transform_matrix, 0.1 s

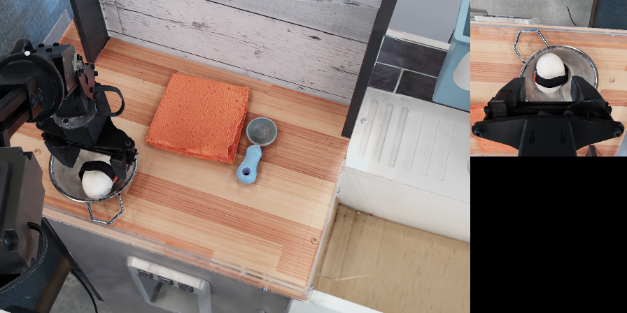R 241 104 58, 0 -1 -100, -7 100 -1, 49. Camera 16 -131 608, 44 16 -88, 34 -94 0
matrix: -0.997 -0.075 0.004 0.241 -0.075 0.997 -0.008 0.104 -0.004 -0.008 -1.000 0.058; gripper: 0.049

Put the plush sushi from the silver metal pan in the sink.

matrix: -0.997 -0.071 0.005 0.241 -0.071 0.997 0.000 0.107 -0.005 0.000 -1.000 0.055
